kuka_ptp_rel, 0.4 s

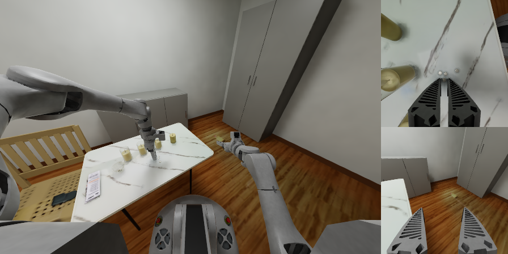R joints -76 -1 0 -123 0 -58 0, 487 -243 72, 86 -2 -51, -1 -100 2, 119. L joints -30 41 128 -86 -46 44 -46, 393 271 16, 0 0 -100, -97 -26 0, 20. Base. Camera -117 24 601, 84 0 -55, 0 -100 0

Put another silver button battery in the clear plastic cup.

R: GRIP(118.9)
L: PTP_REL {A1 -0.55, A2 0.19, A3 0.20, A4 -0.60, A5 0.01, A6 0.13, A7 -0.42}
L: GRIP(0.0)
